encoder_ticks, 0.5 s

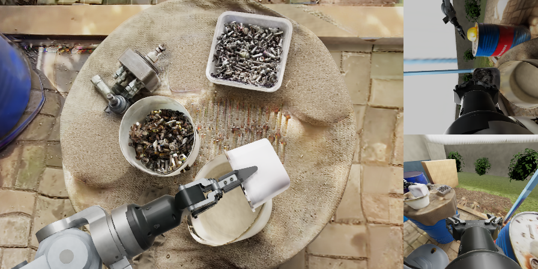R joints -143 47 111 122 54 -30 -48, 309 -457 214, 76 31 -57, 39 -92 2, 102. L joints 153 7 -80 -127 27 -8 -19, 395 51 199, 46 -88 -14, -6 13 -99, 5. Camera 299 4 881, 22 17 -96, 3 -98 -17
424,2582,3310,3433,2668,1704,1501,102,3792,2128,1139,602,2359,1960,1828,5

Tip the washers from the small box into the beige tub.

424,2582,3310,3433,2668,1704,1501,102,3844,2136,1169,640,2409,1968,1676,0
